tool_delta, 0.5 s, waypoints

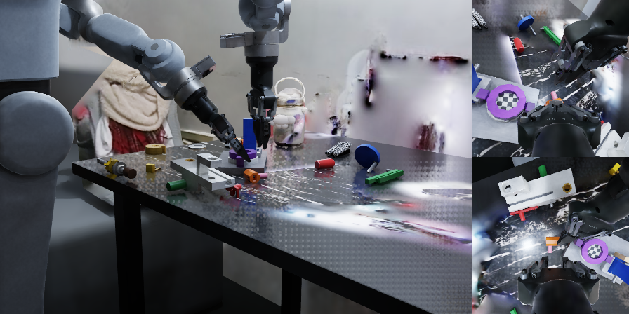R 57 220 1135, 1 100 -1, -35 1 94, 25. L 27 255 1138, 66 71 -25, 1 -35 -94, 0. Camera 304, 0 22 98, 100 0 0

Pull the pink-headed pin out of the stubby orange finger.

R499491526499501498499 L500500500500500500500
